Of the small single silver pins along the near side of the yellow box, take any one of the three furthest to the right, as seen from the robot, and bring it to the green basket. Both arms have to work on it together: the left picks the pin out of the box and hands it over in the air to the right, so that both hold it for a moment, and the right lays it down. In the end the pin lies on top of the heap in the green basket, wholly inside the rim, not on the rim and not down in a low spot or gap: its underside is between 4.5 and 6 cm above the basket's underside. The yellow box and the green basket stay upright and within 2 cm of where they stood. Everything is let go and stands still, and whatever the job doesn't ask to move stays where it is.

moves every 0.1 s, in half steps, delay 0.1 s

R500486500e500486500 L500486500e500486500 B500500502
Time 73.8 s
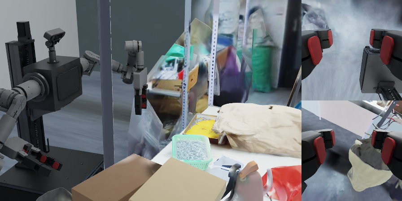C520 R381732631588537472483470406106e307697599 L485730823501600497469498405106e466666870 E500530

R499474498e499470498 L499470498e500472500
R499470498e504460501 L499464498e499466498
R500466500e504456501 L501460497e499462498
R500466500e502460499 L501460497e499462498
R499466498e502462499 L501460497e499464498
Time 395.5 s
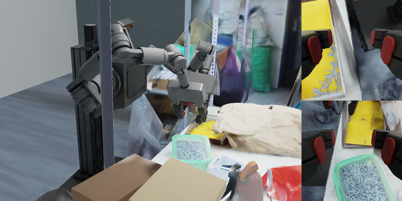C520 R557685687522579557593500464106e472578596 L560712742467585458424502564106e567666829 E500530

L490500502
L490500502
L487500501
L487500501
L492500501
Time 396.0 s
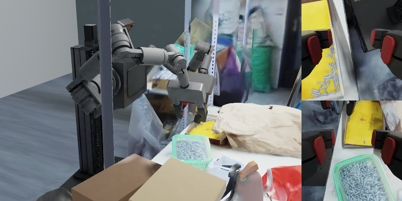C520 R557685687522579557593500464106e472578596 L557712742468584457423503564106e567667829 E500530

L492500501500502500500
L492500501
L492500501
L492500501
L492500501e500494511
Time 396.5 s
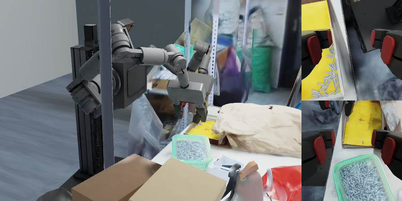C520 R557685687522579557593500464106e472578596 L556712742467584457424503565106e566667830 E500530

L494500500e500494511
L494500502
L494500502
L494500500500502500500
L494500500
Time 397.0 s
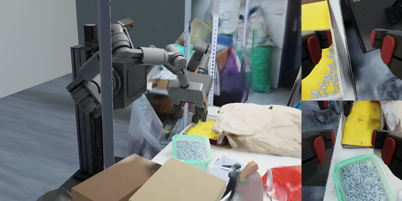C520 R557685687522579557593500464106e472578596 L554712742467584458424503565106e566667831 E500530

L494500500
L494500500
L494500502
L496500501
L496500500
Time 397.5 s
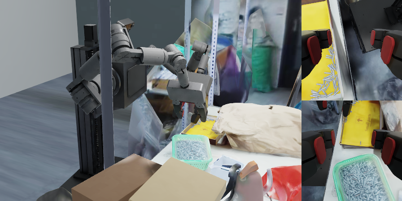C520 R557685687522579557593500464106e472578596 L553712743467584458424503565106e566667831 E500530

L494500500
L494500500
hold
Le501492508
Le501492508
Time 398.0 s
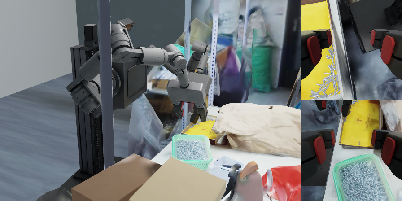C520 R557685687522579557593500464106e472578596 L552712742467584458424503565106e566667831 E500530

hold
hold
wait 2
L509492501
L520486501500502500500
L524482502
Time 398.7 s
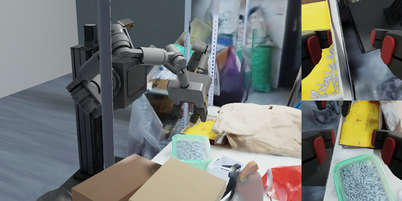C520 R557685687522579557593500464106e472578596 L554711743466584458425502566106e567665832 E500530

L517486500
L514490508503502497500
L516490515504506494500
L520490518506506493500
L516492515505504496500
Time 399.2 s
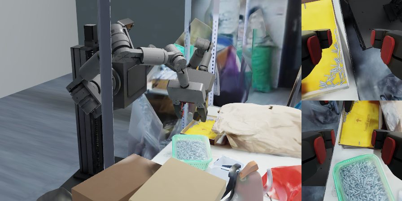C520 R557685687522579557593500464106e472578596 L558708746468587462427503568106e569660830 E500530

L517494517505506496500
L518496519506506493500
L519496521506506493500
L515496518505506496500
L515498518505504496500
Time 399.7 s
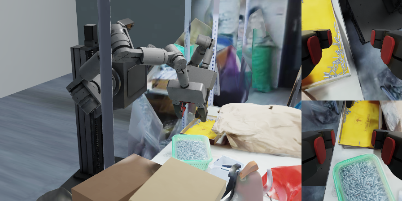C520 R557685687522579557593500464106e472578596 L562707751469590468431502572106e571655829 E500530

L515502522504504494500e504480511
L516502526506506493500e503478514
L514500520505504496500
L512502519503504497500
L509506524504504494500
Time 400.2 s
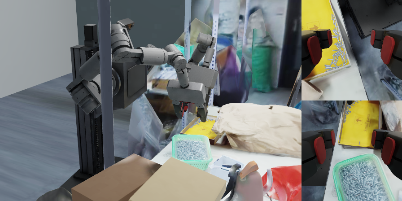C520 R557685687522579557593500464106e472578596 L565707755471592473434502575106e572652830 E500530

L510506526504504494500
L509506522503504497500
L502510516
L498514511e494498524
L498516511e493498526
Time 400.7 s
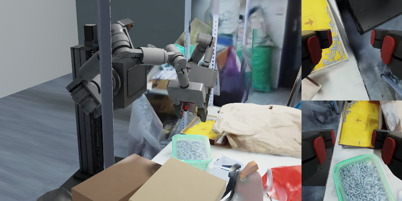C520 R557685687522579557593500464106e472578596 L567709761474593475436502577106e572651833 E500530

L497514510
L495514510
L497510508
L495504504
L493502503
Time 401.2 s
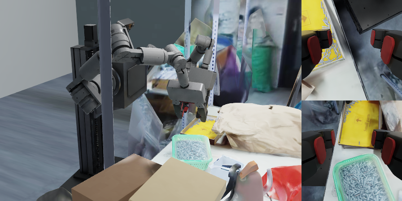C520 R557685687522579557593500464106e472578596 L566712763474593476436502577106e570652836 E500530

L494500502
L494500502
L492500501
L494500500e500490511
L494500502e500490511
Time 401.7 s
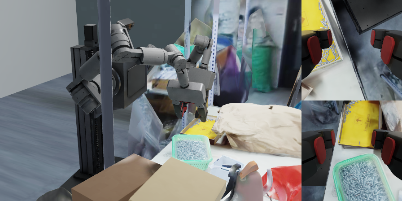C520 R557685687522579557593500464106e472578596 L564712763474593475436502577106e570652838 E500530

L494500502
L494500500
L494500500
L494500502
L494500502
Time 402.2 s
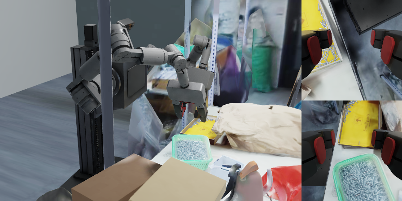C520 R557685687522579557593500464106e472578596 L563712764474593475436502577106e570652839 E500530

L496500501
L496500500
L496500500
L494500500
L494500502
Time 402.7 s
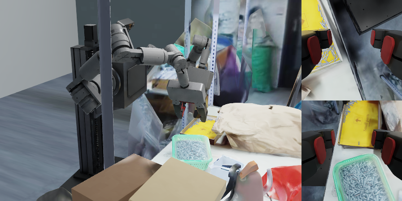C520 R557685687522579557593500464106e472578596 L562712764474593475436503576106e569652840 E500530

L494500502e500490511
Le500488511
L496500501
L496500501
L494500500
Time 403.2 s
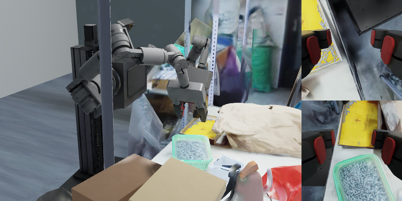C520 R557685687522579557593500464106e472578596 L561712764474593475436503577106e569651841 E500530

L496502500
L498500501
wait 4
L507492495
L514484491
L517482487
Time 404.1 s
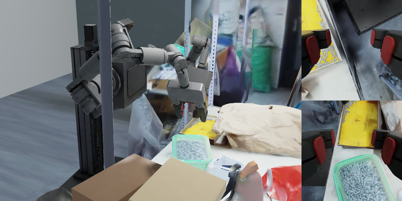C520 R557685687522579557593500464106e472578596 L561711764474593476436502576106e570650840 E500530

L518480485
L518480487
L512486491
L507488485497498503500
L507486478496496506500
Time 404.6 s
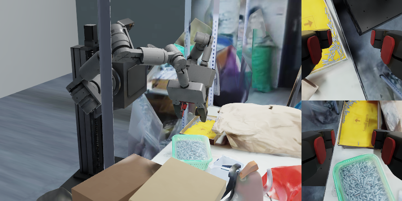C520 R557685687522579557593500464106e472578596 L564707761473593475435501576106e572647836 E500530

L505486474495496504500
L505484474495498504500
L505484474495498504500e505508474
L504490481e502512478
L501496480495498504500
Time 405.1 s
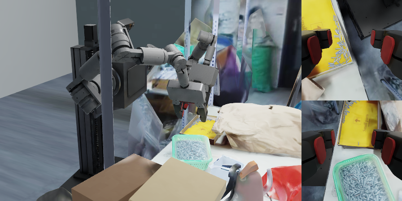C520 R557685687522579557593500464106e472578596 L565703754470591470434503575106e573647832 E500530

L501496474494496507500
L502496471494494507500
L501498470495496504500
L501498470495496504500
L502498478495496504500
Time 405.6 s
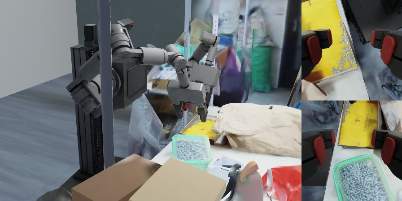C520 R557685687522579557593500464106e472578596 L565702748467588465431503572106e573649830 E500530

L500498478495496504500e499518485
L496498474495496504500e498522484
L496500472493494505500
L498500471493494505500
L498498471496494506500
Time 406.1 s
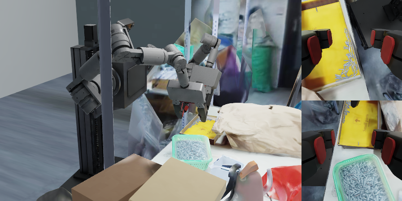C520 R557685687522579557593500464106e472578596 L565702741465585460428503569106e572653827 E500530

L498498479497496503500
L499500479495496504500
L496500474493494505500
L495498470493494505500
L496500472493494505500
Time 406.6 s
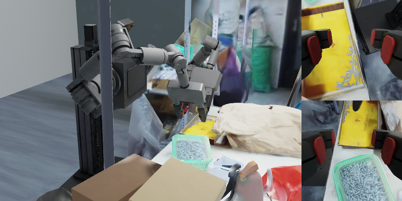C520 R557685687522579557593500464106e472578596 L564702735464581454424503565106e572656827 E500530

L496500472493494505500
L496500478495496504500
L496500478495496504500
L494500474495494504500
L494500472493494505500
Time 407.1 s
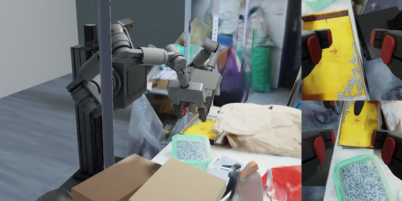C520 R557685687522579557593500464106e472578596 L562702729463577449421503562106e570660826 E500530

L496500472493494505500e490526491
L496500472493494505500e490526491
L496500478494496502500
L494502479494496502500
L493504475493496505500
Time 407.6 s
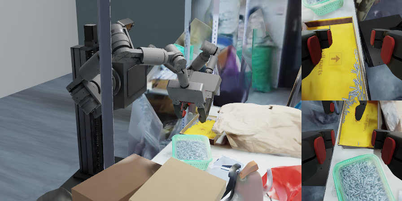C520 R557685687522579557593500464106e472578596 L561702722463573443419504558106e568666825 E500530

L492504473493494505500
L492504473493494505500
L492504473493494505500
L495502481494496502500
L497504480494496502500
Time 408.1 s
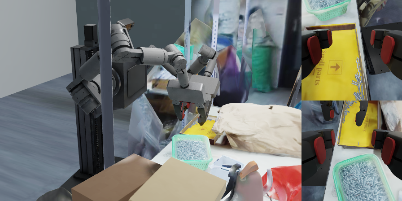C520 R557685687522579557593500464106e472578596 L558703716462568437416504554106e565672825 E500530

L494506474493494505500
L492508473493494505500
L492508473493494505500
L492508473493494505500
L495506481494496502500
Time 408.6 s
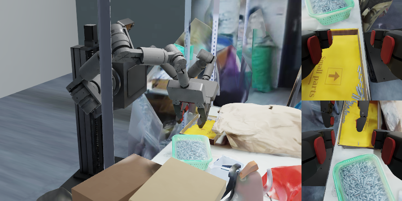C520 R557685687522579557593500464106e472578596 L556705709463563432413503550106e561678825 E500530

L497514486496498501500
L499522485496498501500
L499524485494498502500
L499522485
L498522488496496501500
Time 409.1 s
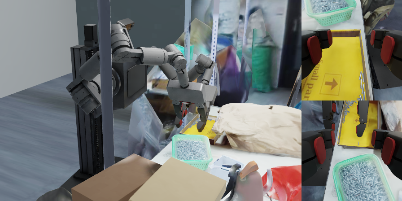C520 R557685687522579557593500464106e472578596 L555710706463560429413504548106e557683825 E500530

L500518489
L506510493
L514502492
L517500494
L511500496
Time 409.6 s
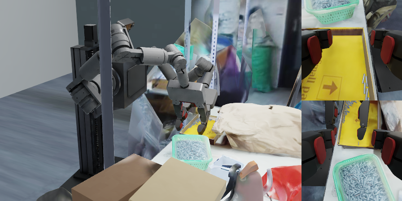C520 R557685687522579557593500464106e472578596 L557713704464559428412504547106e556685825 E500530

L511500496
L511500496
L511498496
L509498495
L509500495500498500500
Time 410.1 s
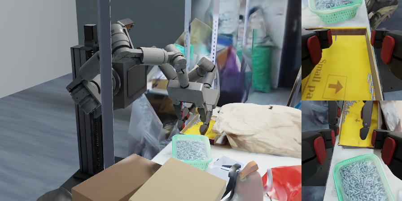C520 R557685687522579557593500464106e472578596 L559713703464559428412504547106e557684824 E500530

L509500496
L509500496
L507500497
L507500497500498500500
L507500497
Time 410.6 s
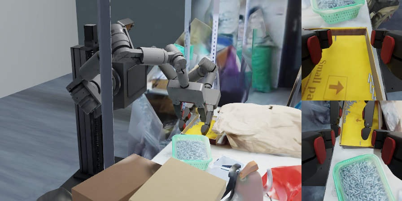C520 R557685687522579557593500464106e472578596 L561713702464559427411503546106e557683823 E500530

L506500498
L506500498
L507500497
L505500496500498500500
L505498496
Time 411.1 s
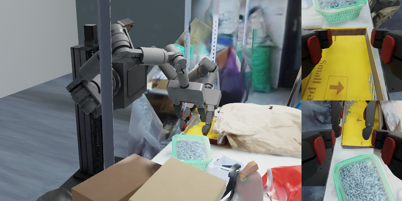C520 R557685687522579557593500464106e472578596 L562713701465559427411503545106e558683823 E500530

L506500498
L506500498
L506500498
L506500498
L506500498499498498500
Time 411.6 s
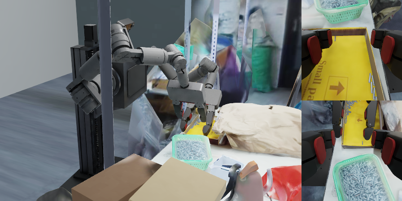C520 R557685687522579557593500464106e472578596 L563713701465559427411503545106e558683822 E500530

L506500498
L504500499
hold
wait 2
L496492506
L490482512500502500500
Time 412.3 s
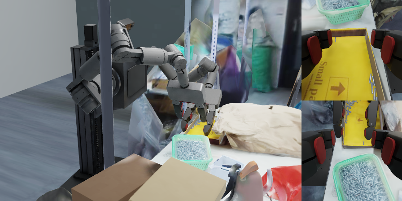C520 R557685687522579557593500464106e472578596 L563712700467559426410505544106e558683822 E500530

L487478516500504500500
L485480516
L487480516502504499500
L490484512
L496486517504504499500
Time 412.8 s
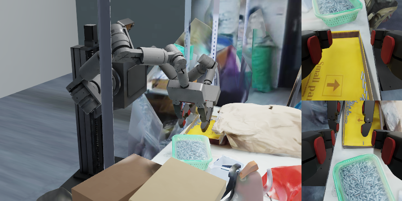C520 R557685687522579557593500464106e472578596 L560707704464559428412504547106e560680824 E500530

L498488522506506498500
L499486526507506497500
L499486526507506495500
L499486526507506495500
L499488520506504498500
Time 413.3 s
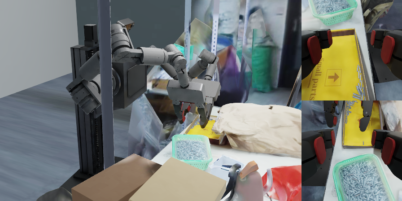C520 R557685687522579557593500464106e472578596 L560704711463564433415504552106e563675824 E500530

L500494522506504498500
L500498528505506496500
L501498530507506495500
L500500528507506495500
L500500528507506495500
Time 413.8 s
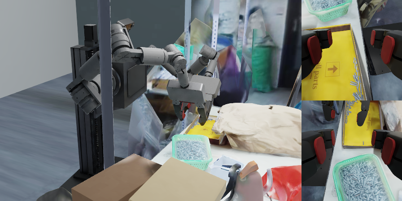C520 R557685687522579557593500464106e472578596 L560703717462569439417504556106e566669825 E500530

L500500523505506496500
L500498523505506496500
L502498527507506497500
L502500529507506495500
L502500529507506495500
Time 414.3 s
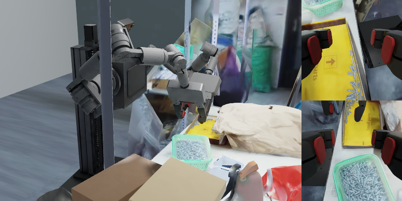C520 R557685687522579557593500464106e472578596 L560703724461574445420503560106e568665825 E500530

L502500529507506495500
L502498523505504496500
L500500523505504496500
L500500528505504496500
L501500530505506496500
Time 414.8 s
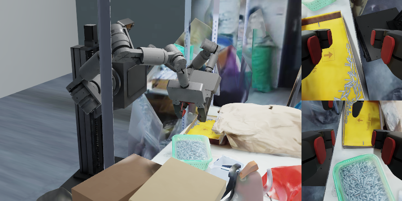C520 R557685687522579557593500464106e472578596 L561703731462578450423503564106e570661826 E500530

L502500529505506496500
L502500527507504495500
L500500523505504496500
L502502523503504497500
L504508526505504496500
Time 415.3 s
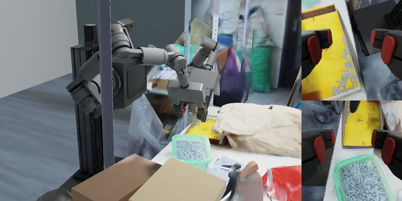C520 R557685687522579557593500464106e472578596 L561703738463581455426503567106e571658827 E500530

L502510527505504496500
L502510527505504496500
L504510526505504496500
L502506521
L498512518504502499500
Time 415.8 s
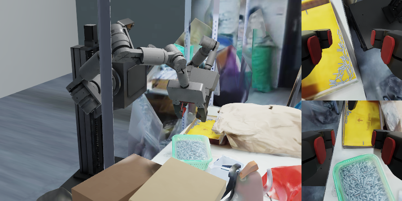C520 R557685687522579557593500464106e472578596 L562706744464584460428503570106e570658830 E500530

L495520515
L492520514
L494518513
L495516510
L495516510
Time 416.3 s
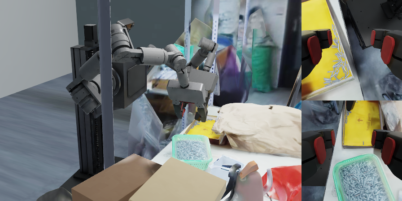C520 R557685687522579557593500464106e472578596 L560710748464585461429502571106e569660832 E500530

L495514508501500497500
L498510505
L495504504
L489502506
L489500504
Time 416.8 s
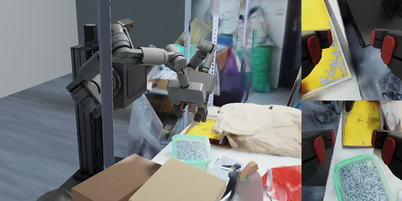C520 R557685687522579557593500464106e472578596 L559712749465586462429503571106e568662834 E500530

L493500503
L493500503
L493500503
L493500503
L494500502
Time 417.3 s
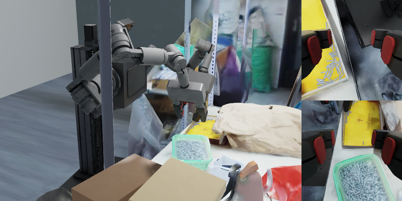C520 R557685687522579557593500464106e472578596 L557712750466586462429503571106e567662835 E500530

L494500500
L494500500
L494500502
L494500502e498494511
L496498501e500492511
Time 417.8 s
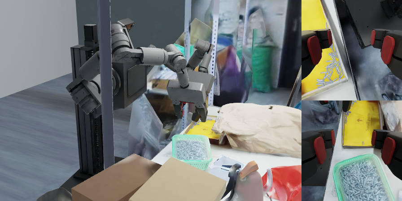C520 R557685687522579557593500464106e472578596 L556712750466586461429503570106e567662836 E500530

L494500502
L494500502
L494500502
L494500502
L494500502
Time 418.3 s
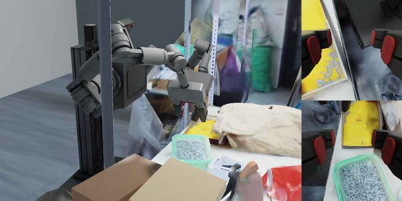C520 R557685687522579557593500464106e472578596 L555712750466586461429504570106e566662838 E500530

L496500501
L496500501
L494500502
L494500502
L494500502
